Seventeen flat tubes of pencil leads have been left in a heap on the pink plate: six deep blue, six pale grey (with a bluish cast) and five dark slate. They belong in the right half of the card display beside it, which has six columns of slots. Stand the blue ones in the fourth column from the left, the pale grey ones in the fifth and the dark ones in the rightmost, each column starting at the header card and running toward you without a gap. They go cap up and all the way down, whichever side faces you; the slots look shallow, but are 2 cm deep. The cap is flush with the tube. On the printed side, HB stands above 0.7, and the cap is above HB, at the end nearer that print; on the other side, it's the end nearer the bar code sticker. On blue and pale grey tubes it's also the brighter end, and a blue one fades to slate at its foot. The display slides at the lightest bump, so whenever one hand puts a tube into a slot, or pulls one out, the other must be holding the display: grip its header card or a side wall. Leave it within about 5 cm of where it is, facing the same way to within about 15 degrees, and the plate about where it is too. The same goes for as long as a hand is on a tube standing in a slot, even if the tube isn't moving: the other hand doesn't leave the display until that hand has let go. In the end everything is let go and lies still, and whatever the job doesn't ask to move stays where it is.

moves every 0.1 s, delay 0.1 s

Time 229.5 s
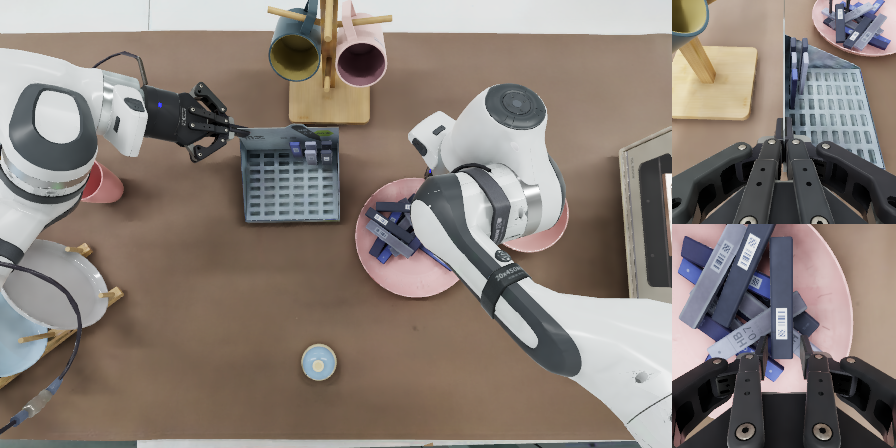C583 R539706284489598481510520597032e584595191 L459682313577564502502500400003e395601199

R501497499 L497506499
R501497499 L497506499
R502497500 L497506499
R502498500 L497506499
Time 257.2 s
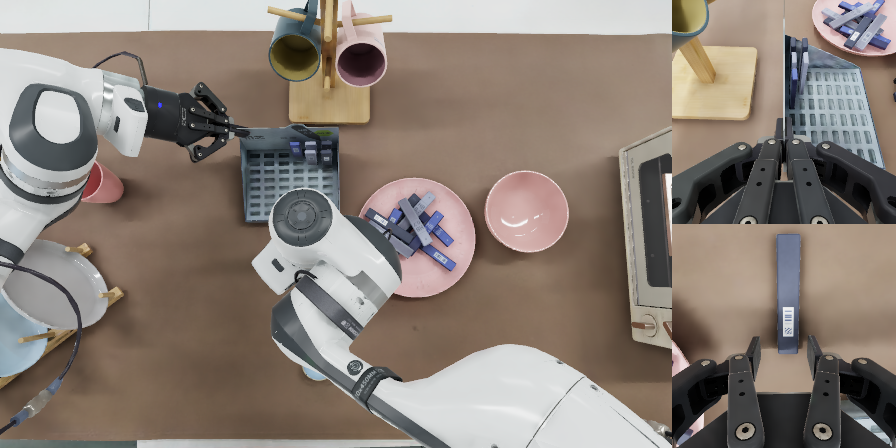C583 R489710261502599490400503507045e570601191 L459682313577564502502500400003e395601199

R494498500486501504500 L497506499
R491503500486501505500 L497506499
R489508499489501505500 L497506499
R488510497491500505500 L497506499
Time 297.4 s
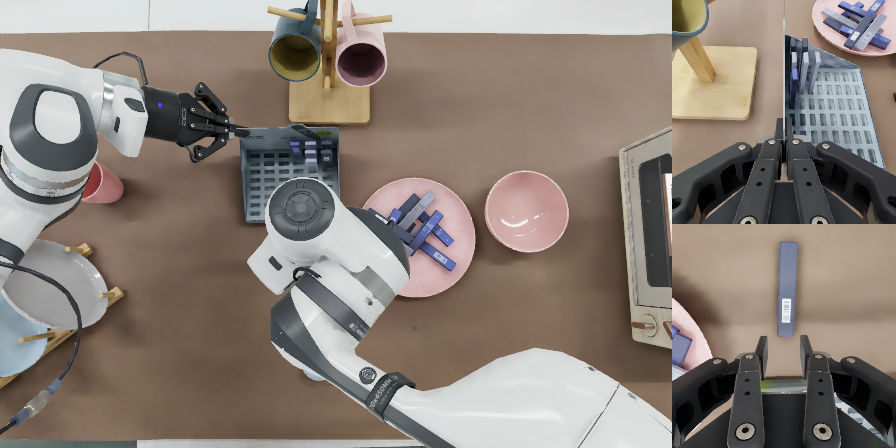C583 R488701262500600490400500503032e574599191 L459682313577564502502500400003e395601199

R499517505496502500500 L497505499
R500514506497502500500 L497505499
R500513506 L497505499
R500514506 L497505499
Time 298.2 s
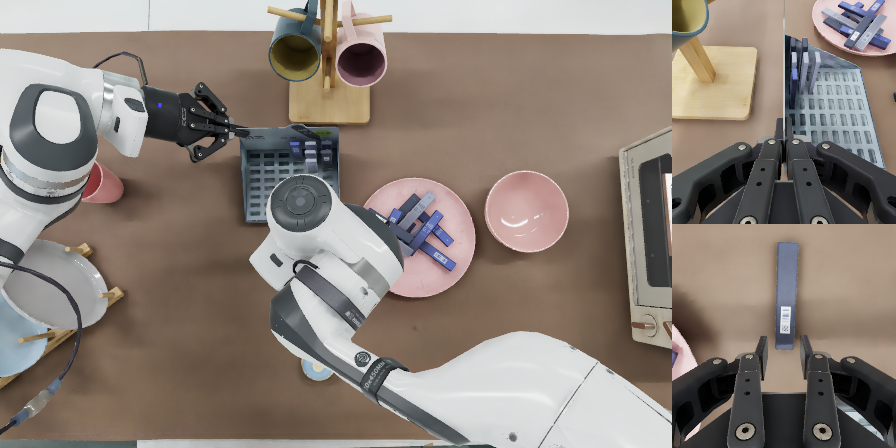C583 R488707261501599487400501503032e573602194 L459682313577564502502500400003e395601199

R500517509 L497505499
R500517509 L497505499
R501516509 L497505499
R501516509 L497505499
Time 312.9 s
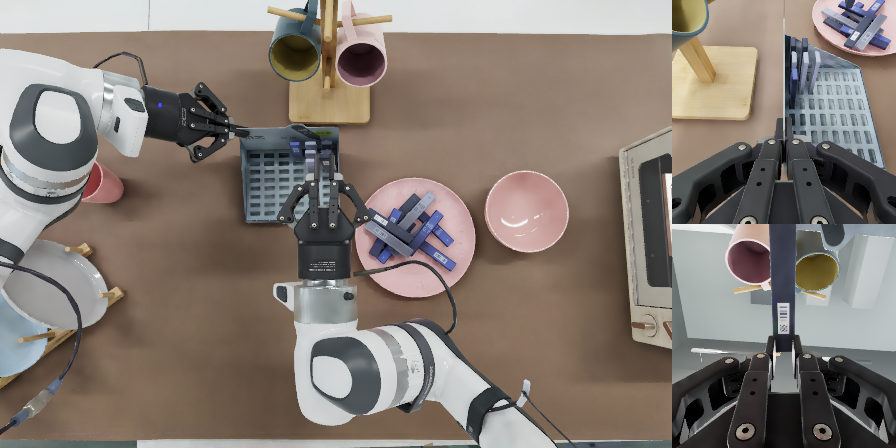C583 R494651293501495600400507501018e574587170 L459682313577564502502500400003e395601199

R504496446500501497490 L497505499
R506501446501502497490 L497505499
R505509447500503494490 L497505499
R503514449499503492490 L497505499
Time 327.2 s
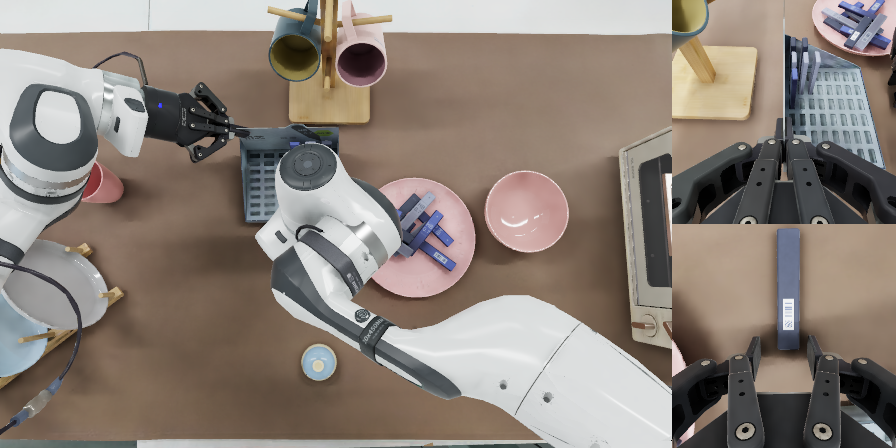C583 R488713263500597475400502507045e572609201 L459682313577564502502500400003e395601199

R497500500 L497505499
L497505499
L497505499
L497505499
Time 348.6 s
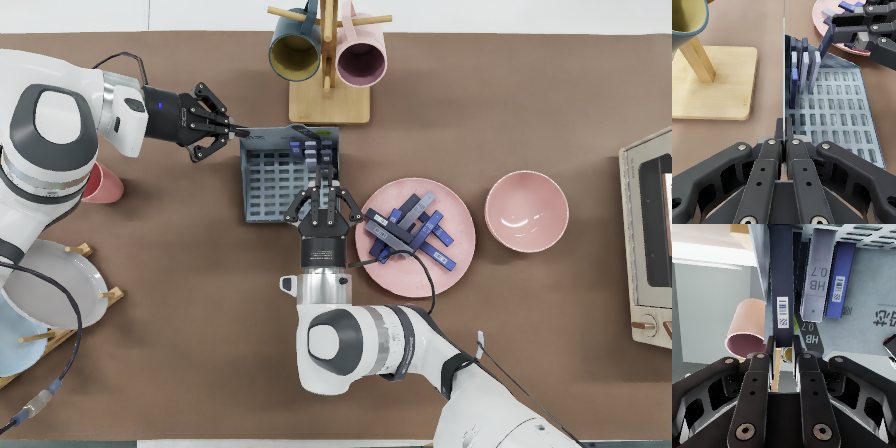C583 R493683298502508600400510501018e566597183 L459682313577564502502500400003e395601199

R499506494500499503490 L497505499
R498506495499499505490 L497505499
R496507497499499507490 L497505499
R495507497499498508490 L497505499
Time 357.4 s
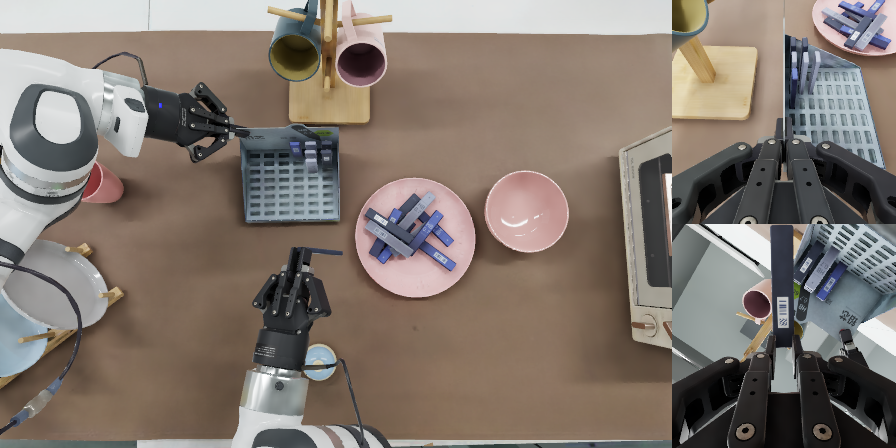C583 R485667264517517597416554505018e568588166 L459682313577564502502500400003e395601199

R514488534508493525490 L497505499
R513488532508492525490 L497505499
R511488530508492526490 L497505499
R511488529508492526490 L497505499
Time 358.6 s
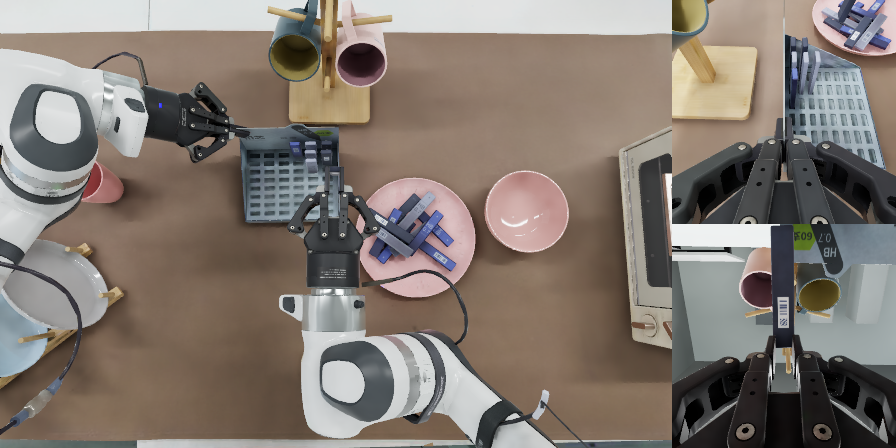C583 R498659292502505600400501502018e575586170 L459682313577564502502500400003e395601199

R485543518500496502490 L497505499
R485543516501497501490 L497505499
R486532514502497501490 L497505499
R485528513502497500490 L497505499
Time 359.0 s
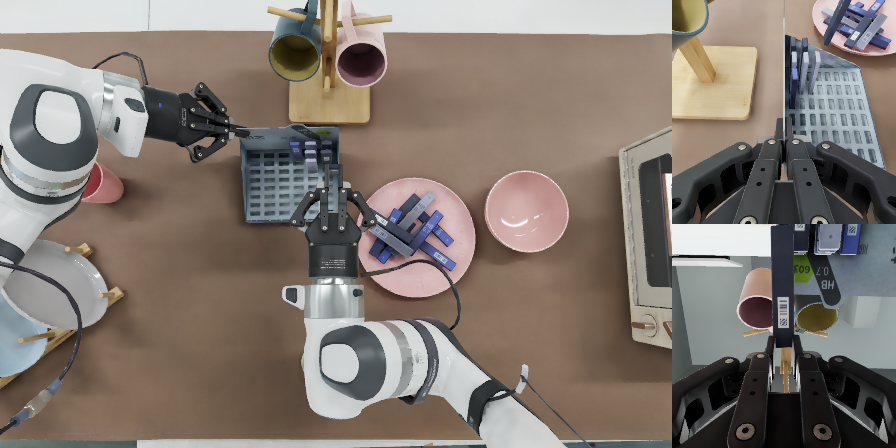C583 R497668295502507600400502502018e573589175 L459682313577564502502500400003e395601199

R484525512502497499490 L497505499
R485522511502497499490 L497505499
R485524509501498498490 L497505499
R485527509501498496490 L497505499
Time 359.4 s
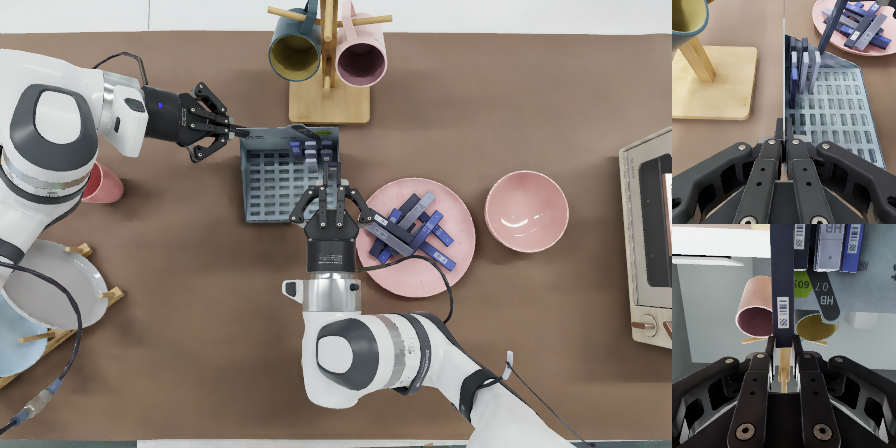C583 R497671297502506600400503502018e571592178 L459682313577564502502500400003e395601199

R485530508500498495490 L497505499
R485532508500498495490 L497505499
R486535507499497496490 L497505499
R487538507498497497490 L497505499
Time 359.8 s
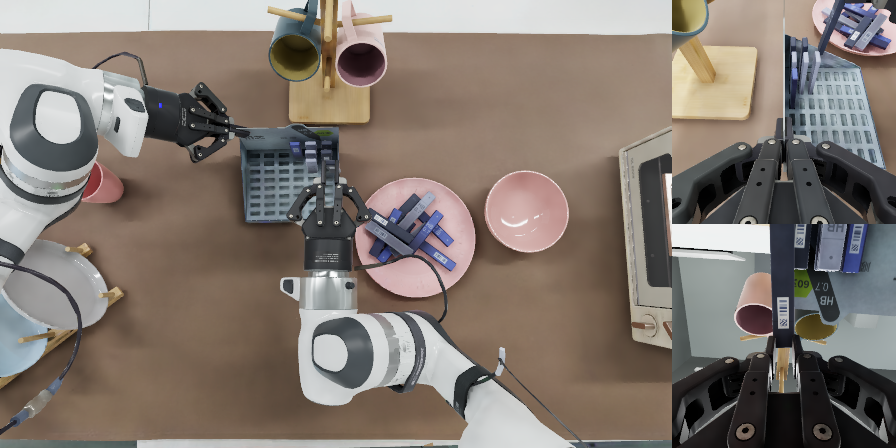C583 R496671297503504600400506503018e570593179 L459682313577564502502500400003e395601199

R487539506498497497490 L497505499
R488539506498497497490 L497505499
R488539505497497498490 L497505499
R489539505497497498490 L497505499
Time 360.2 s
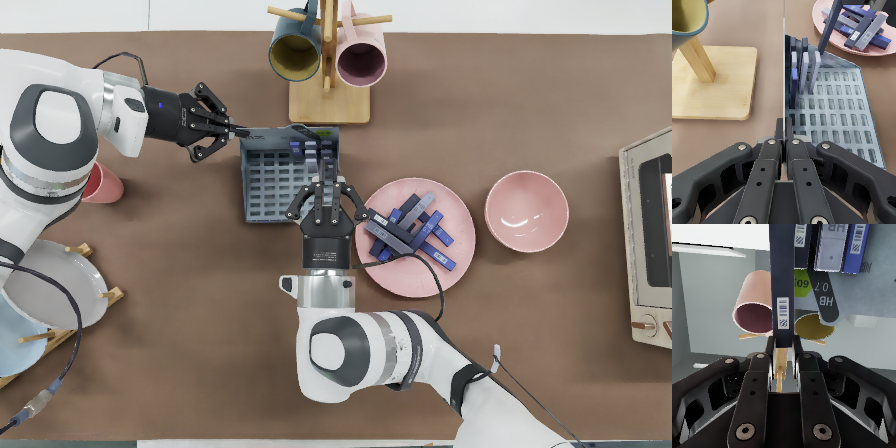C583 R496671298504502600400508504018e569593180 L459682313577564502502500400003e395601199

R489539504497497499490 L497505499
R489539504497497499490 L497505499
R489539504497497499490 L497505499
R489539504496497499490 L497505499
R489539504496497499490 L497505499
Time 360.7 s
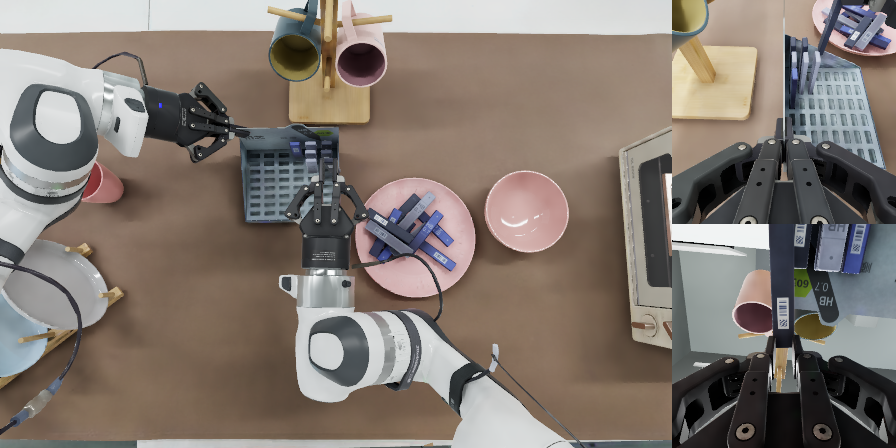C583 R496671298504502600400508504018e569594180 L459682313577564502502500400003e395601199

R489539504496497499490 L497505499
R489539504496497499490 L497505499
R489539504496497499490 L497505499
R489539504496497499490 L497505499
R489539504496497499490 L497505499
R500500500500500500490 L497505499
L497505499
L497505499
L497505499
R498502499 L497505499
R498500498 L497505499
R498498498 L497505499
R498493498 L497505499
R498488498 L497505499
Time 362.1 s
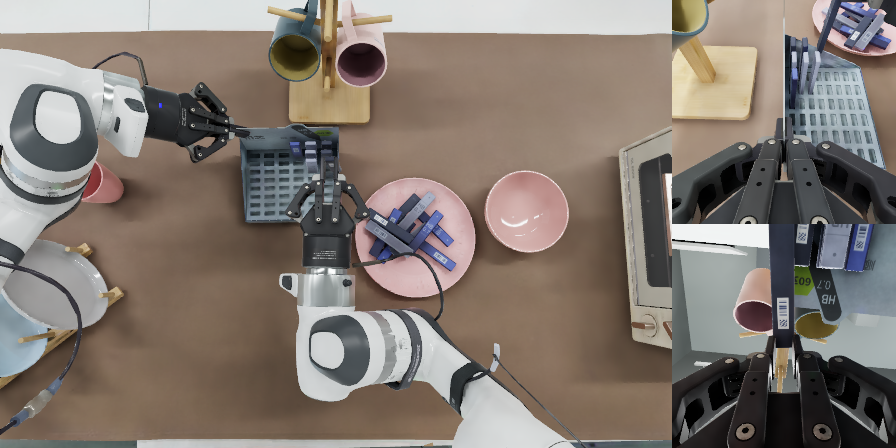C583 R496671298504502600400508504018e569593180 L459682313577564502502500400003e395601199

R498479497 L497505499
R498473496 L497505499
R498459492 L497505499
R498448487 L497505499
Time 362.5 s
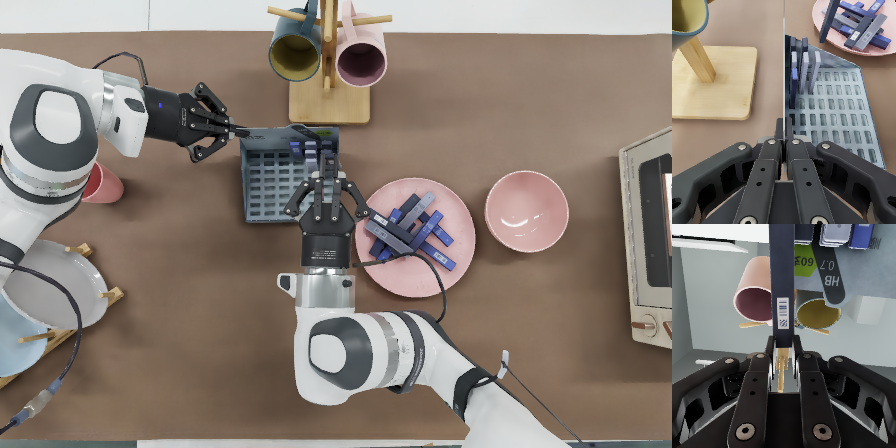C583 R496664298505501600400508505018e571591177 L459682313577564502502500400003e395601199

R499448470 L497505499
R500453454 L497505499
R501473443 L497505499
R503490439 L497505499
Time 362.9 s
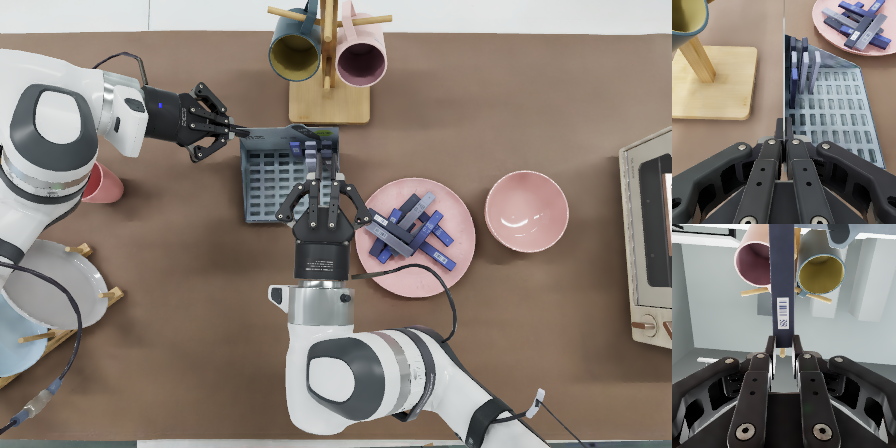C583 R495649292505502600400507505018e575586169 L459682313577564502502500400003e395601199

R505501441 L497505499
R506511446500500496490 L497505499
R504517449500501495490 L497505499
R503519455499501494490 L497505499
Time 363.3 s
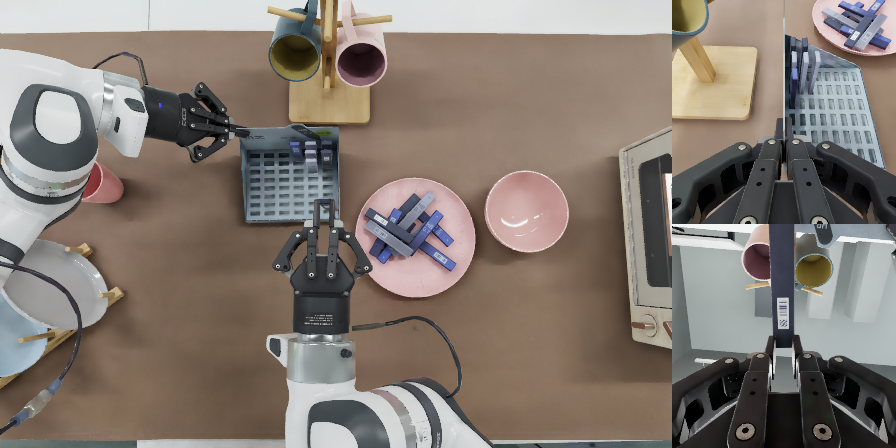C583 R494648276504503600400508503018e579582159 L459682313577564502502500400003e395601199

R496523464497502488490 L497505499
R491525472495503482490 L497505499
R486526480493503478490 L497505499
R482529486493503477490 L497505499
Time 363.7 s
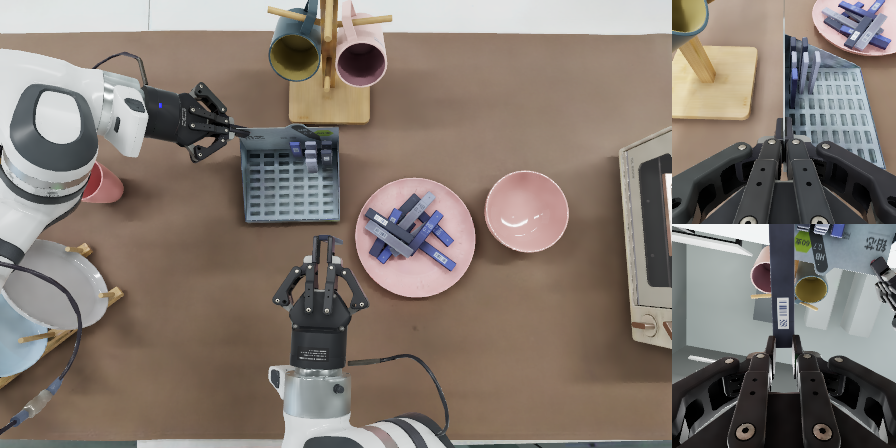C583 R494655265506507600402521505018e578582157 L459682313577564502502500400003e395601199

R483524493495503484490 L497505499
R481524498494503485490 L497505499
R480524500494503485490 L497505499
R480522500494503485490 L497505499
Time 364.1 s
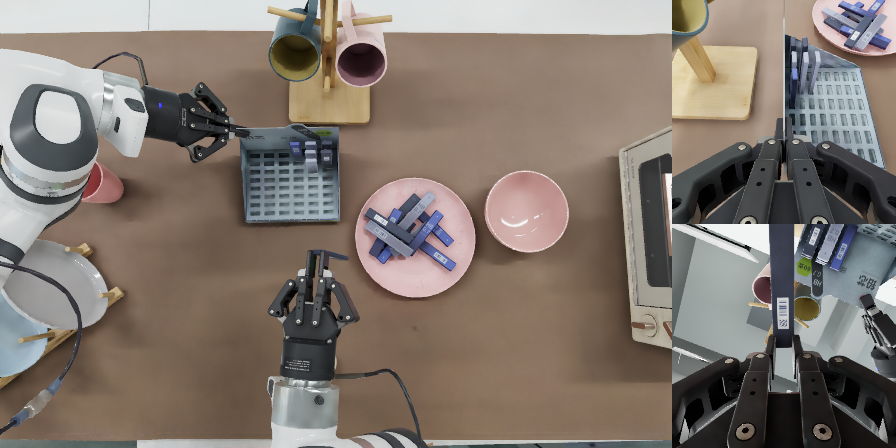C583 R491660261510512599408539505018e575583158 L459682313577564502502500400003e395601199

R482518501496502489490 L497505499
R483517501496502491490 L497505499
R485515501496502492490 L497505499
R486514500497502492490 L497505499
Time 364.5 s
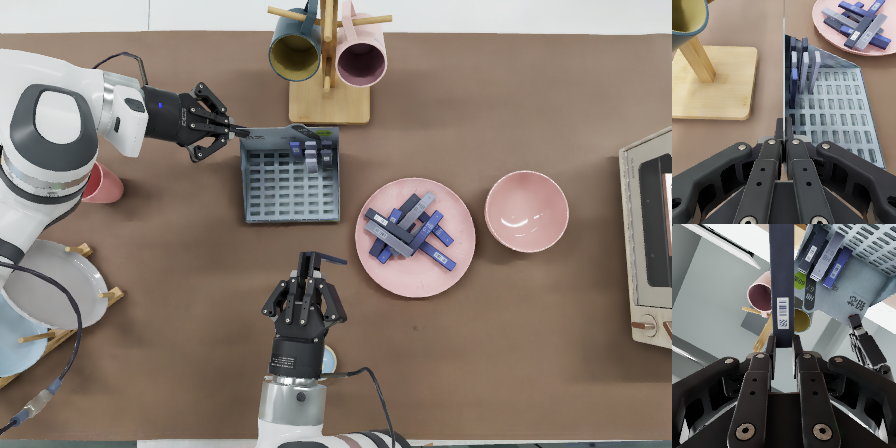C583 R488664261513515598413549504018e572585161 L459682313577564502502500400003e395601199

R485513500497502492490 L497505499
R485514500497502492490 L497505499
R485515500496502492490 L497505499
R487513500497501494490 L497505499
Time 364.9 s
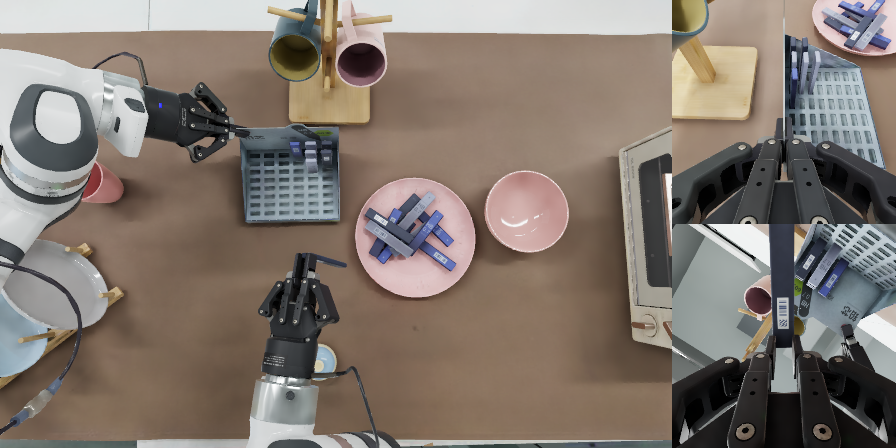C583 R487666260515517597417556502018e570586163 L459682313577564502502500400003e395601199

R489510501498501496490 L497505499
R491508501 L497505499
R492506501 L497505499
R493506501 L497505499
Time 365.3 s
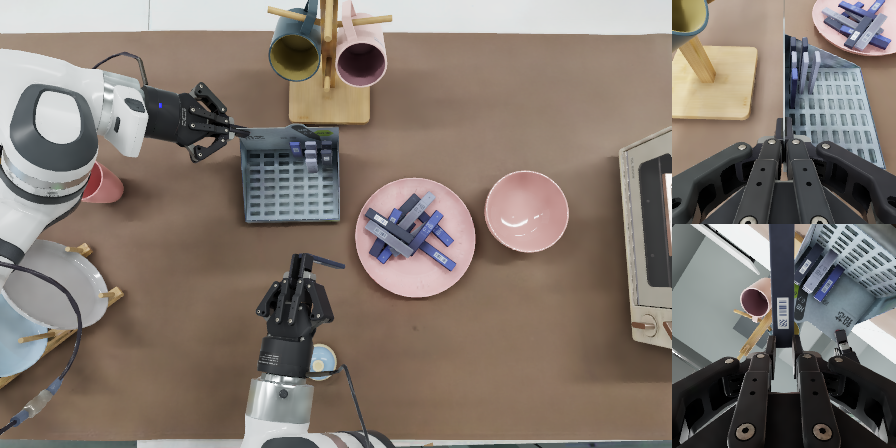C583 R485668260515518597419559501018e569587164 L459682313577564502502500400003e395601199

R493506501 L497505499
R493506501 L497505499
R495505501 L497505499
R497503501 L497505499
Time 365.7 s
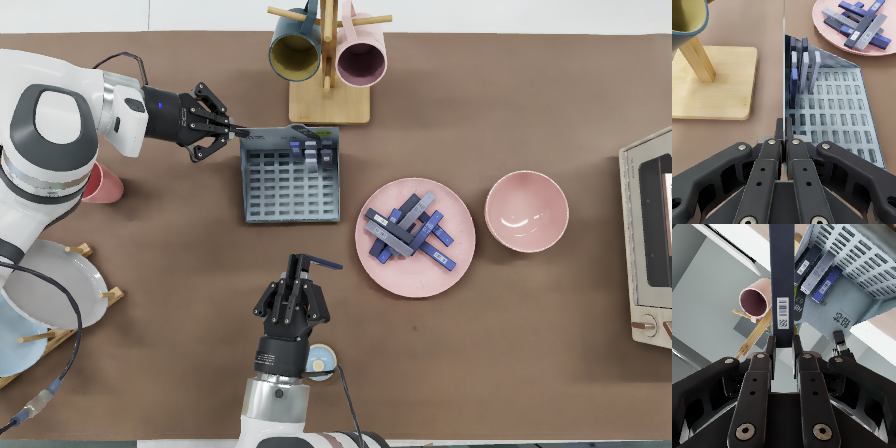C583 R484669260516518597420560502018e568587165 L459682313577564502502500400003e395601199

L497505499
L497505499
R502498500 L497505499
R502498499 L497505499
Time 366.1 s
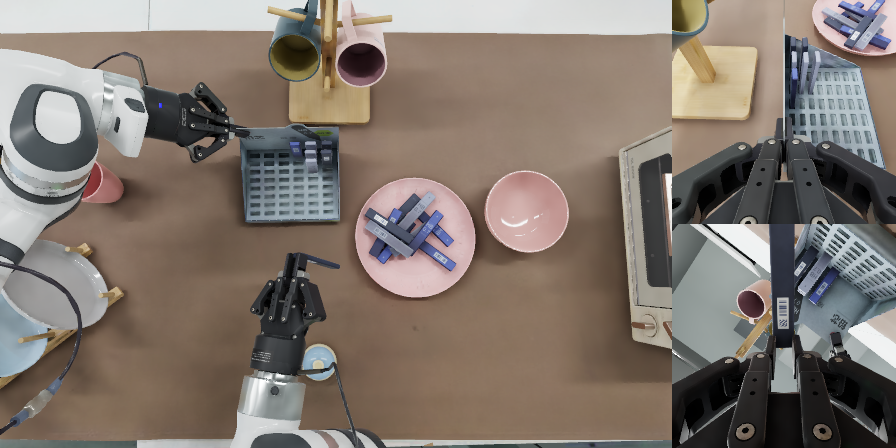C583 R483670261516519597420560502018e566588166 L459682313577564502502500400003e395601199

R502498499 L497505499
R502498499 L497505499
R502498499 L497505499
R502498499 L497505499
R502498499 L497505499
R502498499 L497505499
R502497500e502499498 L497505499
R503497500e503498498 L497505499
R504496501e503498498 L497505499
R504497501e503498498 L497505499
R504498501 L497505499
R504499501 L497505499
R504500501 L497505499
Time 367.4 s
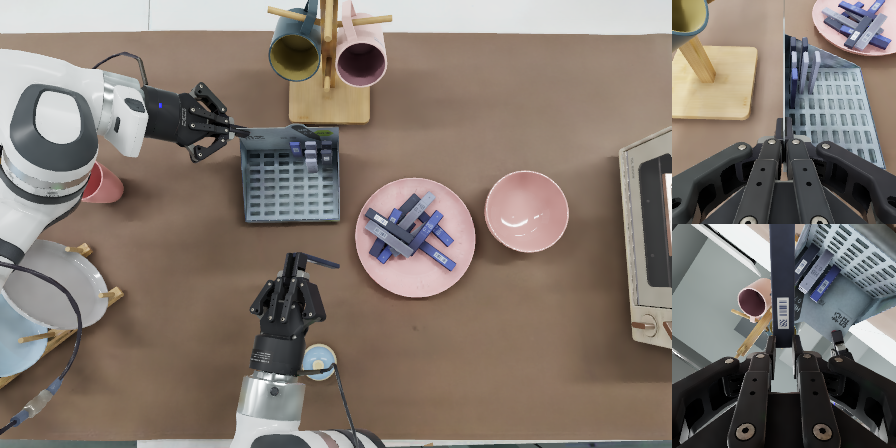C583 R483669261516518597420560502018e567588166 L459682313577564502502500400003e395601199

R504500501 L497505499
R504500500 L497505499
R503500500 L497505499
L497505499
L497505499
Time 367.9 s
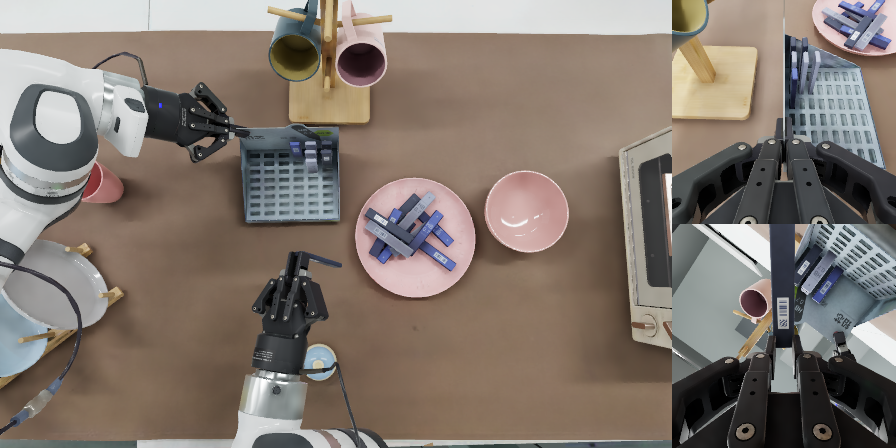C583 R484669261517518597420560503018e567588165 L459682313577564502502500400003e395601199

L497505499
R498501499 L497505499
L497505499
L497505499
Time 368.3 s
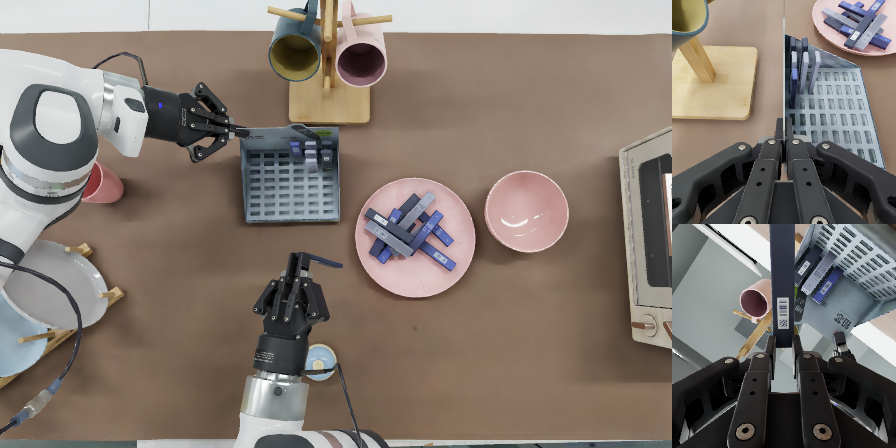C583 R484669261516518597420560502018e567588165 L459682313577564502502500400003e395601199

L497505499
L497505499
R500504501494501504490 L497505499
R501507502486502508490 L497505499
R502508504481503511490 L497505499
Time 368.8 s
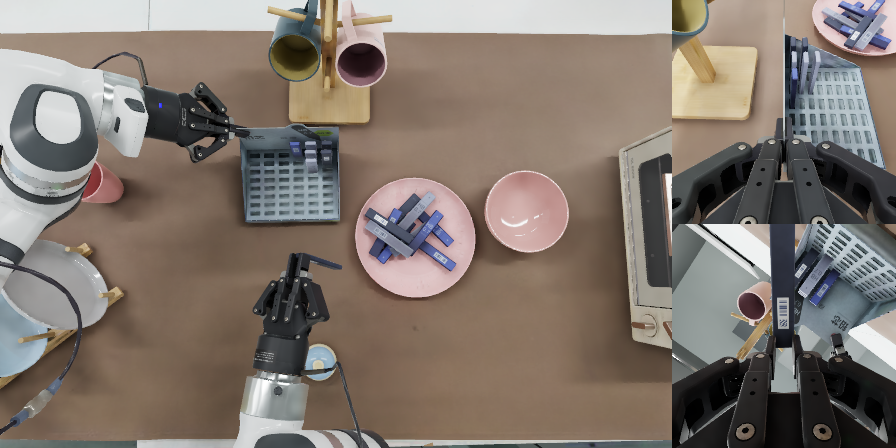C583 R484670260516522596419559500018e568587165 L459682313577564502502500400003e395601199

R501505505479503513490 L497505499
R500505506478504513490 L497505499
R499507506478505513490 L497505499
R498510506478505512490 L497505499
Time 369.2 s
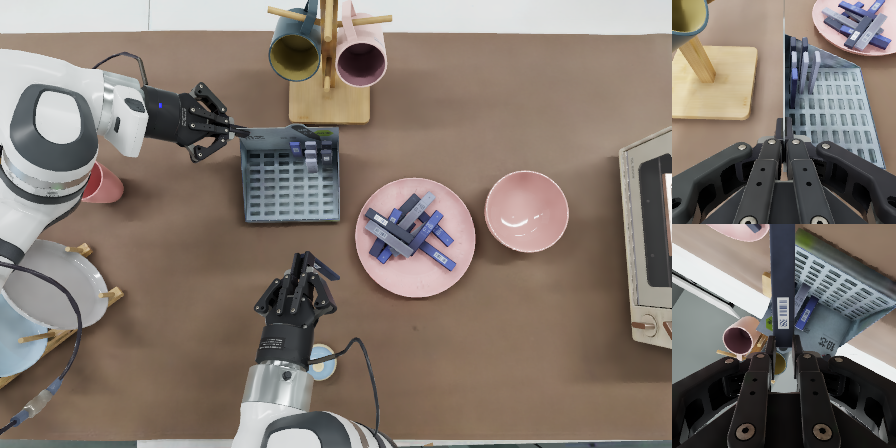C583 R486673261515546587412546491018e573585164 L459682313577564502502500400003e395601199

R497512506478506511490 L497505499
R497514506477506511490 L497505499
R497514506477507510490 L497505499
R498514507477507510490 L497505499
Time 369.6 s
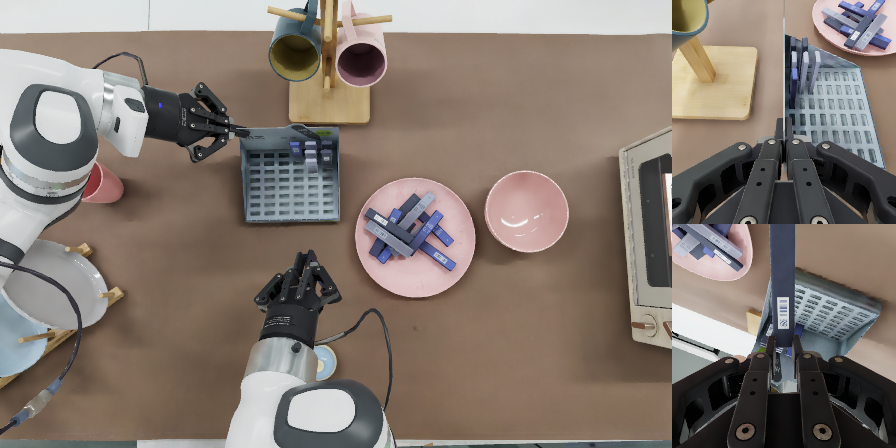C583 R486677261512568572406532486018e576584164 L459682313577564502502500400003e395601199

R498515507477508509490 L497505499
R497518507477508509490 L497505499
R496521507476508508490 L497505499
R494525507476508508490 L497505499
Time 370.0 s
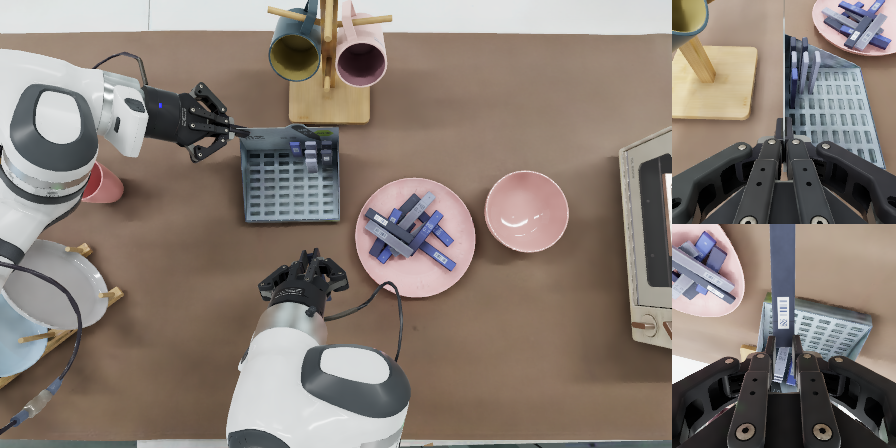C583 R488679261509584553402518488018e578584166 L459682313577564502502500400003e395601199

R492528508475509507490 L497505499
R492531508474509506490 L497505499
R493533507473509505490 L497505499
R493535507472510505490 L497505499
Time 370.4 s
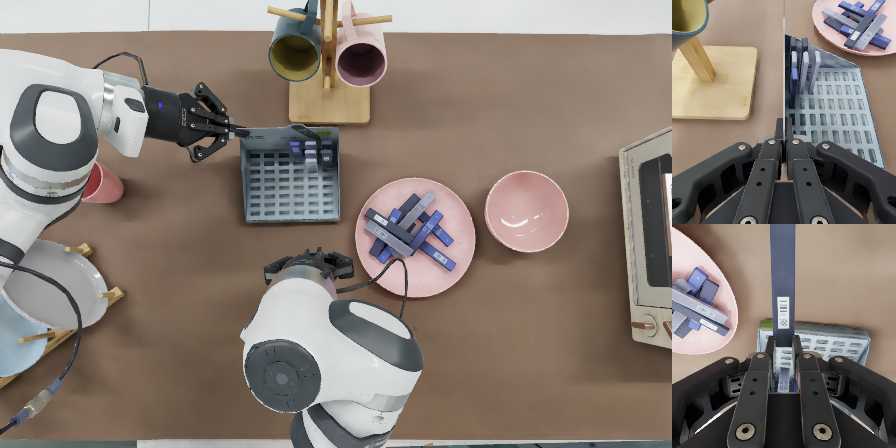C583 R489683262505595532400507494018e578586172 L459682313577564502502500400003e395601199

R493536506471510504490 L497505499
R493539506473509503490 L497505499
R492541505474508503490 L497505499
R491544504480506502490 L497505499
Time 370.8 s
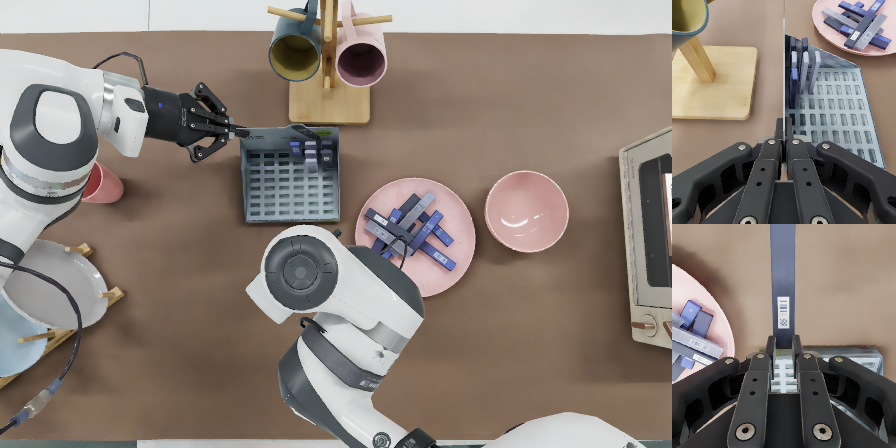C583 R490691263501600507400501503018e577591181 L459682313577564502502500400003e395601199

R491544502485504501490 L497505499
R492536500490502500490 L497505499
R493532498492501499490 L497505499
R493528498494500499490 L497505499
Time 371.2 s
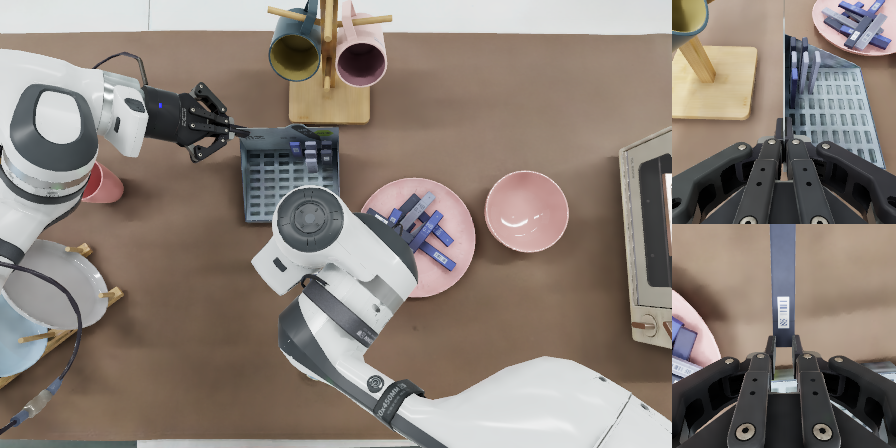C583 R489700264499600496400499507018e575597189 L459682313577564502502500400003e395601199

R494523499495500499490 L497505499
R494524500496500500490 L497505499
R494524501497500500490 L497505499
R495524501497500500490 L497505499
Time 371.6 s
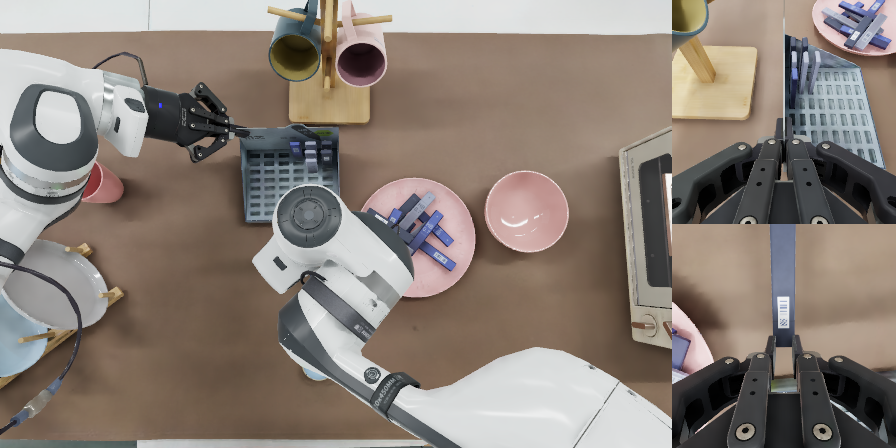C583 R489703264499600494400500507018e575598191 L459682313577564502502500400003e395601199

R496525500497500499490 L497505499
R497525500497500499490 L497505499
R498523500497500498490 L497505499
R498523500497500498490 L497505499
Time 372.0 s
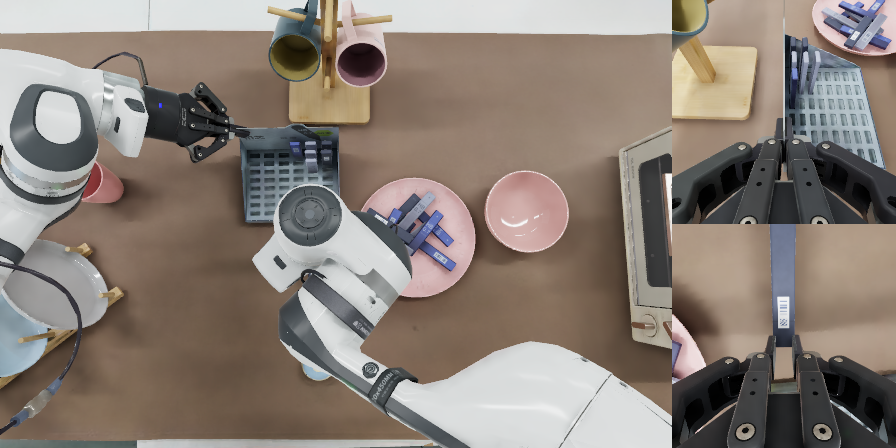C583 R488706264498600494400499507018e574599192 L459682313577564502502500400003e395601199

R498523500 L497505499
R498522501 L497505499
R498520501 L497505499
R498518501 L497505499
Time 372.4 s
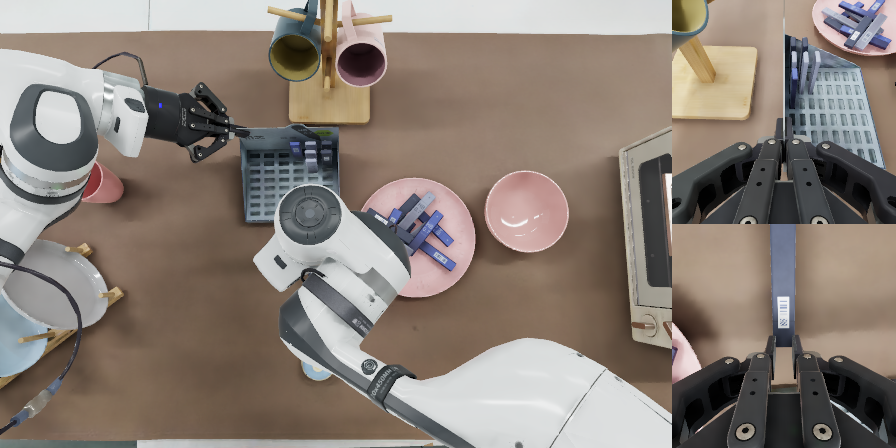C583 R488707263498600493400499507018e574600193 L459682313577564502502500400003e395601199

R499517501 L497505499
R499517501 L497505499
R499517501 L497505499
R498515502 L497505499
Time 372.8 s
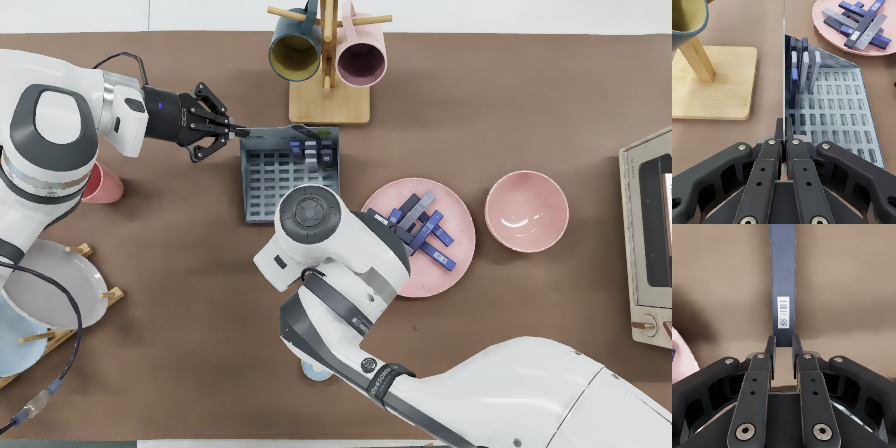C583 R488709263498600492400499507018e574601193 L459682313577564502502500400003e395601199

R498511503 L497505499
R498505505 L497505499
R499500504 L497505499
R500497502 L497505499
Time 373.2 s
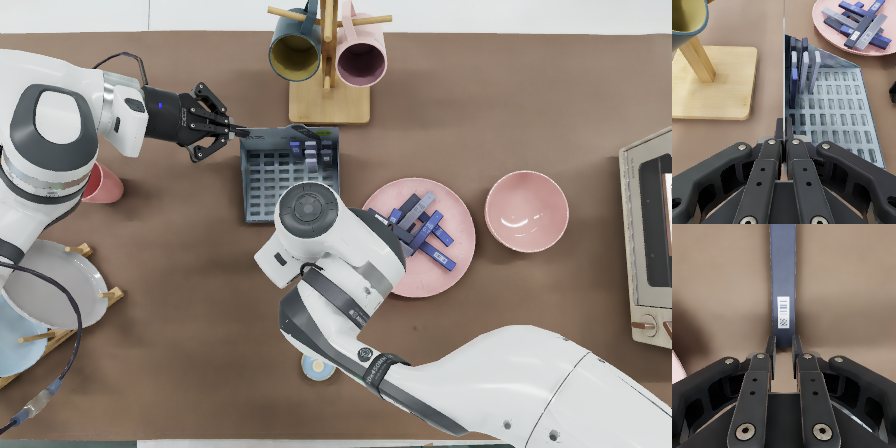C583 R488712263499600491400499507018e573603195 L459682313577564502502500400003e395601199

R502497499 L497505499
R503498499 L497505499
R503499499 L497505499
R503499499 L497505499
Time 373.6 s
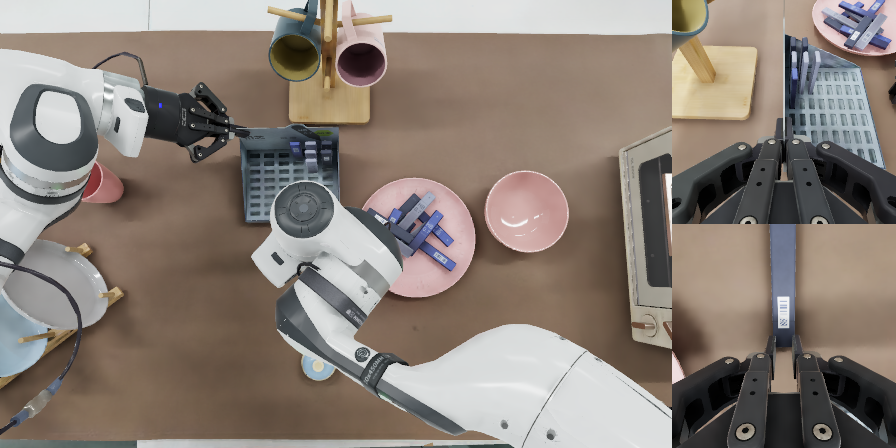C583 R487712264499600491400500506018e573603196 L459682313577564502502500400003e395601199

R502499499 L497505499
R502499499 L497505499
R502498499 L497505499
R501498499 L497505499
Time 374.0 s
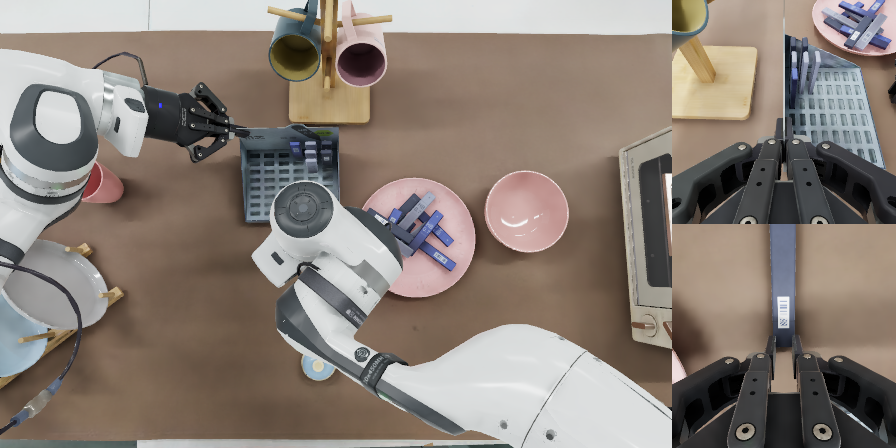C583 R487712264500600491400500507018e573603196 L459682313577564502502500400003e395601199

R501498499 L497505499
R501498499501500500527 L497505499
R501498499501500500527 L497505499
R501498499501500500527 L497505499
R502499499500500500520 L497505499
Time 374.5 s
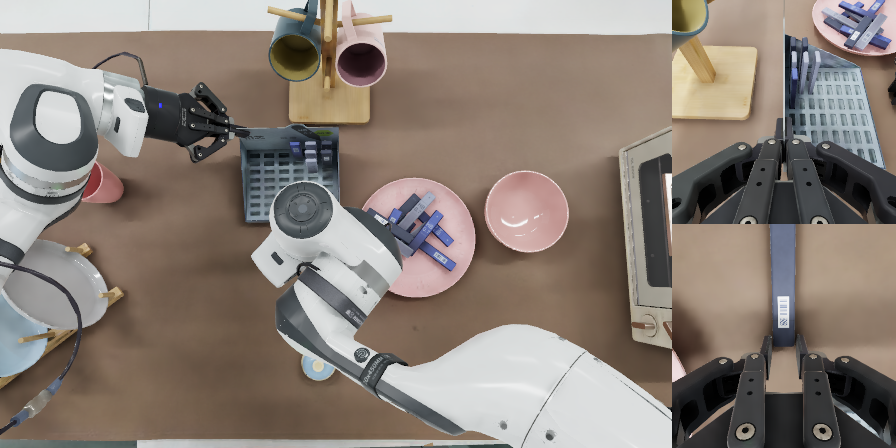C583 R487712264500600491400501507031e573603195 L459682313577564502502500400003e395601199

R502499499500500500507 L497505499
R502500499 L497505499
R502501499 L497505499
R502501498 L497505499
R502501498 L497505499
R501501498 L497505499
L497505499
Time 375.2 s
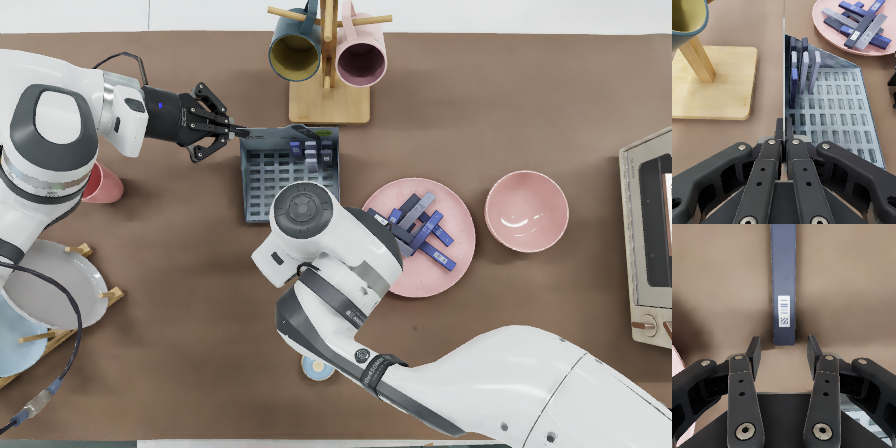C583 R487712264500600491400501507045e573603195 L459682313577564502502500400003e395601199

L497505499
R500494499497500501500 L497505499
R500488499494500501500 L497505499
R500488499490500501500 L497505499
R497489500486500503500 L497505499
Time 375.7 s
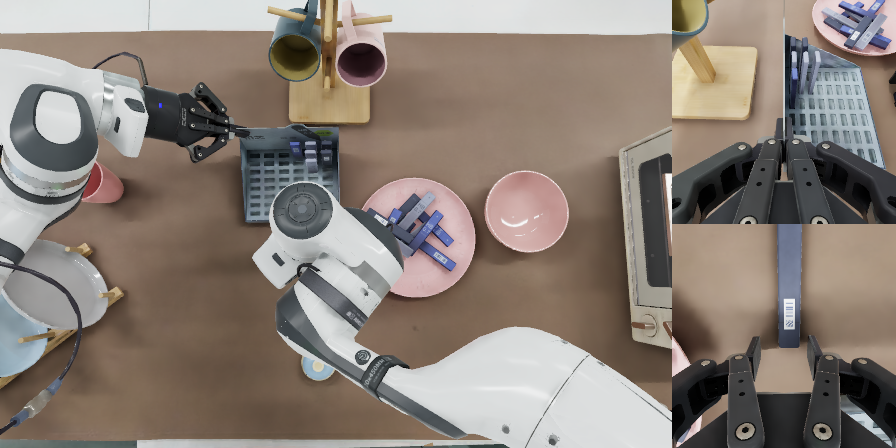C583 R489711263502599490400503507045e573603195 L459682313577564502502500400003e395601199

R493494500485500505500 L497505499
R489501501485499506500 L497505499
R486509502488499507500 L497505499
R483514502490498507500 L497505499
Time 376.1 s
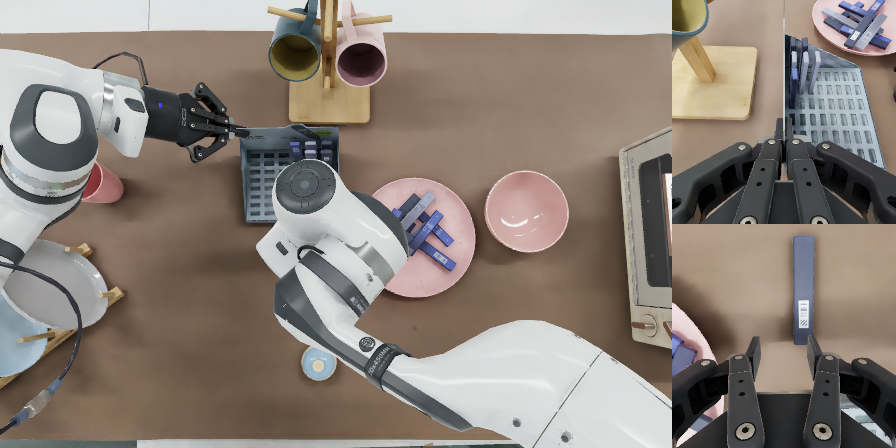C583 R492707263504598482401506509045e573604196 L459682313577564502502500400003e395601199

R483514501492498507500 L497505499
R484512501493498506500 L497505499
R484510501494499506500 L497505499
R484508502494499506500 L497505499
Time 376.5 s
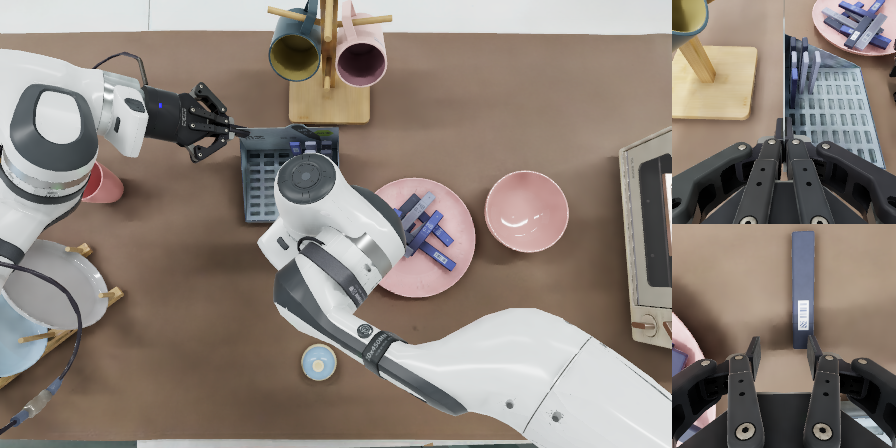C583 R492711263504598479401506508045e573606198 L459682313577564502502500400003e395601199

R484508502494499506500 L497505499
R484507502495499506500 L497505499
R485507501495498506500 L497505499
R485507501495498506500 L497505499
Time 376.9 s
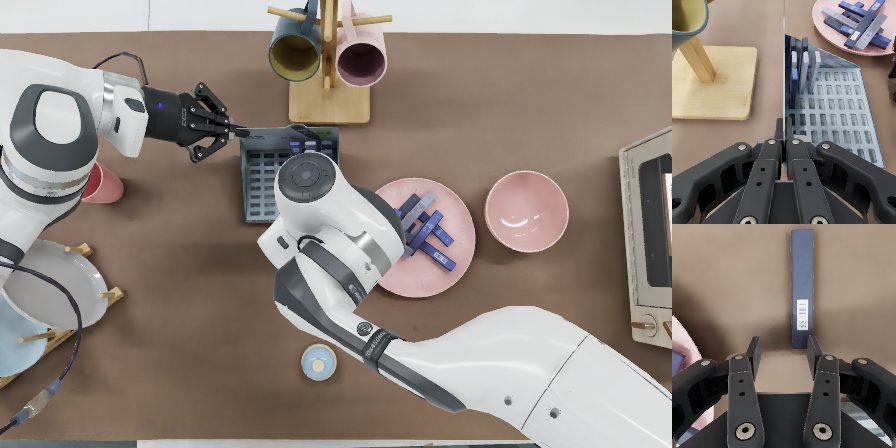C583 R491711263504598479401505508045e572607199 L459682313577564502502500400003e395601199

R485507501495498506500 L497505499
R485507501495498506500 L497505499
R485507501495498506500 L497505499
R486507501495499506500 L497505499
R491506501496500504500 L497505499
R495503502497500503500 L497505499
